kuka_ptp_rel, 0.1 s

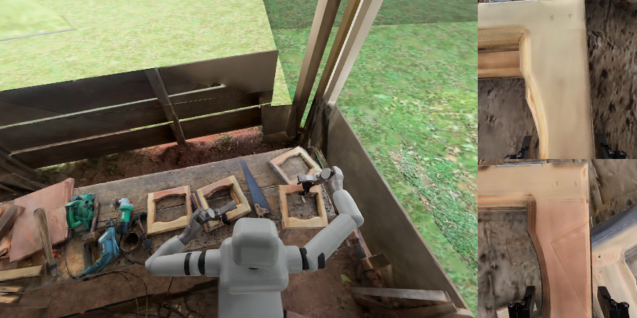R joints 83 56 -110 -50 38 -20 69, 485 -378 50, 7 49 -87, 100 -2 7, 70. L joints -6 53 32 -128 -7 59 -43, 315 124 33, 23 -43 -87, -92 -38 -5, 70. Camera -120 44 1337, 56 -1 -83, -4 -100 -2

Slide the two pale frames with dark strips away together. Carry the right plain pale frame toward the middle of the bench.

R: PTP_REL {A1 0.94, A2 -0.16, A3 -1.87, A4 -0.06, A5 0.78, A6 -0.24, A7 -0.40}
R: GRIP(66.7)
L: PTP_REL {A1 0.26, A2 0.08, A3 -0.27, A4 -0.03, A5 -0.18, A6 -0.24, A7 0.04}
L: GRIP(29.4)
